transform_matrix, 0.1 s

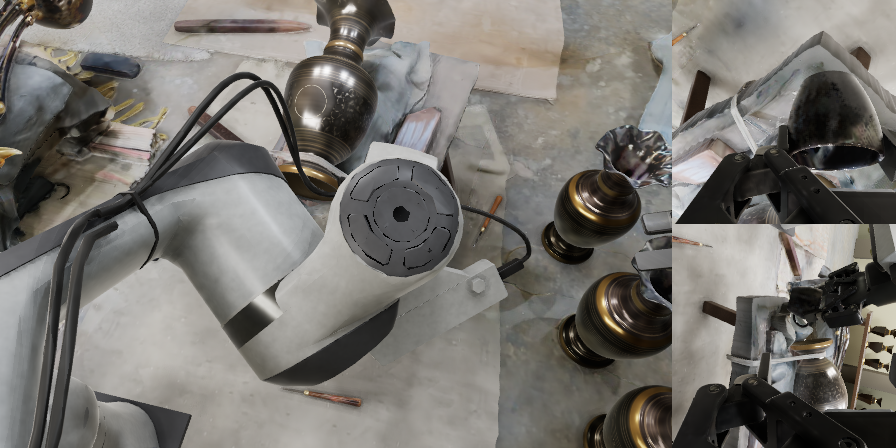R 300 -303 471, -12 90 -42, -9 42 90, 86. L 285 -28 362, 40 7 -92, -61 76 -21, 64. Camera 3 -46 899, 51 11 -86, 22 -98 0
right matrix: -0.989 -0.092 -0.117 0.300 -0.145 0.416 0.898 -0.303 -0.034 0.905 -0.425 0.471; gripper: 0.086
left matrix: -0.685 -0.611 0.396 0.285 -0.641 0.764 0.068 -0.028 -0.345 -0.207 -0.916 0.362; gripper: 0.064

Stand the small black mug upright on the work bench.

right matrix: -0.988 -0.094 -0.121 0.300 -0.150 0.412 0.899 -0.302 -0.035 0.906 -0.421 0.470; gripper: 0.085
left matrix: -0.710 -0.464 0.530 0.292 -0.474 0.871 0.127 -0.028 -0.521 -0.161 -0.839 0.366; gripper: 0.024
